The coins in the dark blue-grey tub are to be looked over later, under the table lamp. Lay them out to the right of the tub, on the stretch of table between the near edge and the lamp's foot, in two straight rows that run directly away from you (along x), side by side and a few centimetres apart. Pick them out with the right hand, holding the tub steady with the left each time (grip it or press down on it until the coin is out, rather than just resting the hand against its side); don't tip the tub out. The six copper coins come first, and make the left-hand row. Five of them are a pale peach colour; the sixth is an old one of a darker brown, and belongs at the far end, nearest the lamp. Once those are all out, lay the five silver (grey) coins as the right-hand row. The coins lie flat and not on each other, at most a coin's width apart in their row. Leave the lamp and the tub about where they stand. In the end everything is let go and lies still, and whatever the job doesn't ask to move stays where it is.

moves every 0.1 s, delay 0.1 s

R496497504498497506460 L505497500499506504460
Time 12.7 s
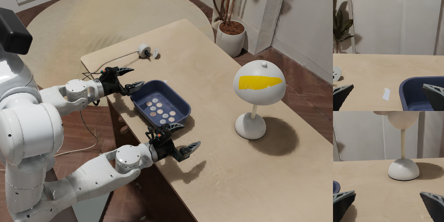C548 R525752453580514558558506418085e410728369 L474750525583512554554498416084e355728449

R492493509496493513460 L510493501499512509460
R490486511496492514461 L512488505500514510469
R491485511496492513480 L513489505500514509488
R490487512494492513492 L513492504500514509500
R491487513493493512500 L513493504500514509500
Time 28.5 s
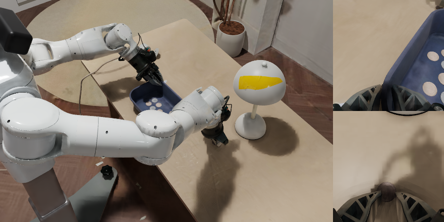C548 R548774460521596516559500419023e495678390 L497762525565571473464497407011e385711507

R500500500500500500490
hold
R500501499500500500504
hold
R500501499500500500514
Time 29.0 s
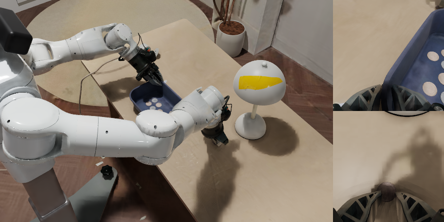C548 R548774460521596516559500419023e495678390 L497762525565571473464497407011e385711507

R500500500500500500511
R499486500500500500507
R499472501
R497463506501499500500
R493463510501498500500
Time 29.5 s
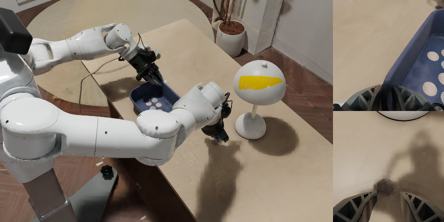C548 R547766460521597515559500419033e496674388 L497762525565571473464497407011e385711507

R486468515501496499500
R483472518501496499500
R478479522501495500500
R477482523501495499500e501488506
R473488525501494499500e500490509
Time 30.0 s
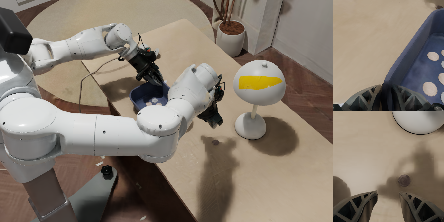C548 R540754467521596517564500423033e497669386 L497762525565571473464497407011e385711507

R473491524501493499500
R472496524501494500500
R472498525501494500500
R472500525501494499500
R472501525501494499500
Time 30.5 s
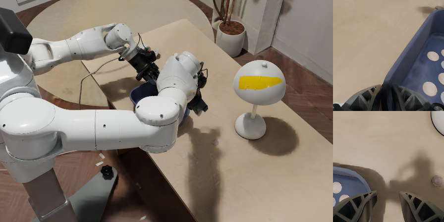C548 R525751480520596521572500430033e497667393 L497762525565571473464497407011e385711507

R472505524500494500500
R472508524500494500500
R475513522500495499500
R476517520501495499500
R481523515500496500500
